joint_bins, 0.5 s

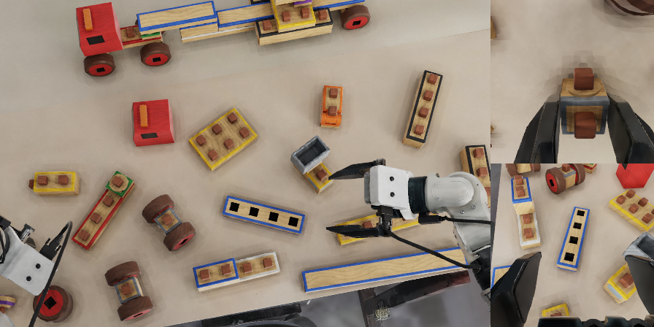R joints -28 -72 24 4 48 -2 66, 270 -133 107, 13 85 -50, 99 -12 6, 69. L joints -85 77 -113 49 7 -61 -40, 254 340 23, 1 -3 -100, -76 65 -3, 31. Camera 70 17 929, 31 -3 -95, -10 -100 0

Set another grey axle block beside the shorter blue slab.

128 128 128 128 128 128 128 222 106 139 127 124 109 117 95 0
